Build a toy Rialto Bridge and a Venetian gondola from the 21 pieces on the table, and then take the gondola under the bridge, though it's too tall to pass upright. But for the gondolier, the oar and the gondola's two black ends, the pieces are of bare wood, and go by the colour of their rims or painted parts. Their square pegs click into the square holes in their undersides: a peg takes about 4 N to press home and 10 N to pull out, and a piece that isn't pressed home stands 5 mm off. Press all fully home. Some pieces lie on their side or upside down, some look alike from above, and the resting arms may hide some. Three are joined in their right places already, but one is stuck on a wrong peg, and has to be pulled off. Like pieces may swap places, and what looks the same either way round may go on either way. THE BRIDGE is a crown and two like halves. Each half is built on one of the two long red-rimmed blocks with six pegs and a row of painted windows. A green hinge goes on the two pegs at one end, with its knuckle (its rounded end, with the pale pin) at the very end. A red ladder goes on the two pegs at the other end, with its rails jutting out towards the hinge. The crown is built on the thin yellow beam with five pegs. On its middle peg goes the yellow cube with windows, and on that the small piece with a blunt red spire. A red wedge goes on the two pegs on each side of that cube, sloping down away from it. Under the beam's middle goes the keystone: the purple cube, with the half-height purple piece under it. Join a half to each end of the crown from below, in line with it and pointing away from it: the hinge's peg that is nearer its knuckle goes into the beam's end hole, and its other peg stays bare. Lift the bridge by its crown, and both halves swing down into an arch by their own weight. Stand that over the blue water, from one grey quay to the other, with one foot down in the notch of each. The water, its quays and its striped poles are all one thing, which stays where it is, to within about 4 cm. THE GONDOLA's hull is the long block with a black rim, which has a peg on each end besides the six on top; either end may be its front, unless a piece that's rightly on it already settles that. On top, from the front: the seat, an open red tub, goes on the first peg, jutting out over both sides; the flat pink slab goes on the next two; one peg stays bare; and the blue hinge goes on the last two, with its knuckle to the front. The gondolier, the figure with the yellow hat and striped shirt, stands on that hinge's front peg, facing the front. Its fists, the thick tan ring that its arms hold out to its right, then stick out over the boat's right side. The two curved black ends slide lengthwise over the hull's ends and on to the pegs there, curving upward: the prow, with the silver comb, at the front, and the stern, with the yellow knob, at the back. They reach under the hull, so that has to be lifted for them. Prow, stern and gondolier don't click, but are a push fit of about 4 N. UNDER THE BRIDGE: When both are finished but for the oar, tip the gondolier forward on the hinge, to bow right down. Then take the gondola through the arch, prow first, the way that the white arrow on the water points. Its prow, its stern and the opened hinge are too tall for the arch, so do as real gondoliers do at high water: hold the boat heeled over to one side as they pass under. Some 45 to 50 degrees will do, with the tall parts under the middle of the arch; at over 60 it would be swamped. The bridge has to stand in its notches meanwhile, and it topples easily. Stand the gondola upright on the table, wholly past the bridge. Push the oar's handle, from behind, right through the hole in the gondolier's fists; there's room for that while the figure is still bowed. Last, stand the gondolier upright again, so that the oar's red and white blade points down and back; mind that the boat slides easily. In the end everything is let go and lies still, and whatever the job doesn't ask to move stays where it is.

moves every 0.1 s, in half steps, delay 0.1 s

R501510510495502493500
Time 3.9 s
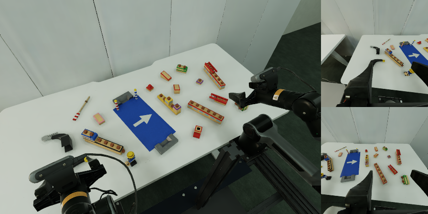C551 R576632379454550573585502552100 L439632303450551570583504556100

R504522518490504485500
R507546541474504468460
R513566560464504453460
R514582574454502438472
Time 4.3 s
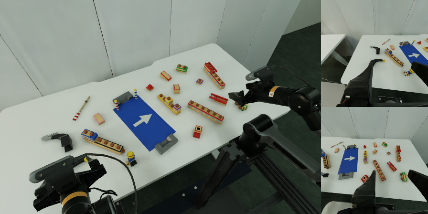C551 R576637383460562568586499552076 L439632303450551570583504556100

R514560562466498458491
R517566573459494457500
R516578591450480461500
R514598608441468458500
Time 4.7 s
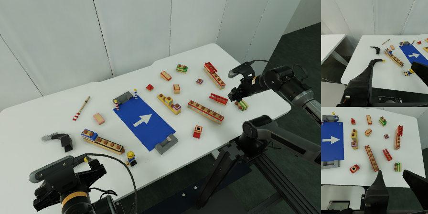C551 R579651393483587547583487554058 L439632303450551570583504556100

R517608614447460464500
R518612617453456470500
R521612612464456478500
R522608606472456485500
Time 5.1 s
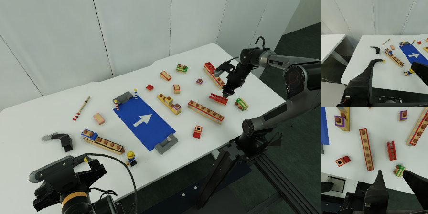C551 R581672412496600509565496576058 L439632303450551570583504556100

R519590581482464490500
R516574563490472492500
R512548536496484495500
R509530521499492497500
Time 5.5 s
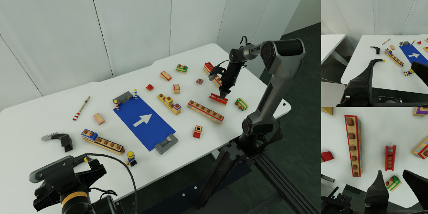C551 R583685422499600500553501585058 L439632303450551570583504556100

R508514511
R507506508
R508502507
R508502507
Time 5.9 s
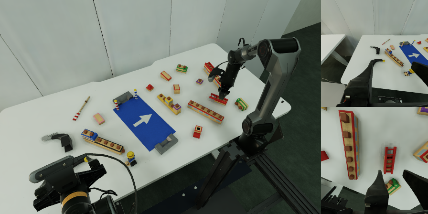C551 R583688423499600499551501586058 L439632303450551570583504556100

R508502507
R506500506
R506500506
R507500504
R506500506
R506500506
R506500506
R506500506
R506500506
R507500504
R505500503
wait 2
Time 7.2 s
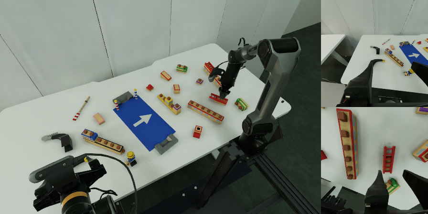C551 R584688424499600500551501586058 L439632303450551570583504556100

hold
R502506501
R500512500
R500528500
R500540500
R499550497
R500556496
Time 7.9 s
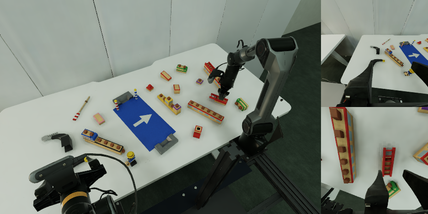C551 R584692425499600501550500586058 L439632303450551570583504556100

R501550494
R501542494
R501528494
R501518494
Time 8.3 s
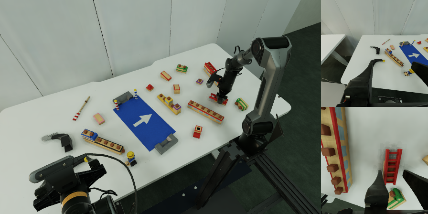C551 R583699425499600500550500586058 L439632303450551570583504556100

R500510491498500499460
R500506491498500499460
R501506489498500499460
R500504491498500499469
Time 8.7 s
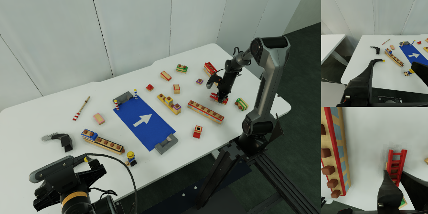C551 R584701425500600501550499587031 L439632303450551570583504556100

R500504491498500499469
R500504491498500499469
R500496488
R500488488
R493470467497502501490
R486452451497506501490
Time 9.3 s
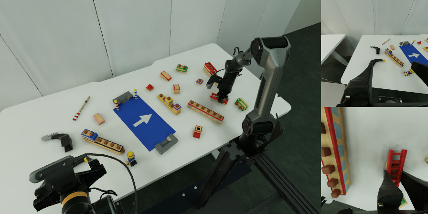C551 R584700425500600501550499587031 L439632303450551570583504556100

R475440416497510501490
R466436388497512501490
R461444376497514501490
R461456376496514500490
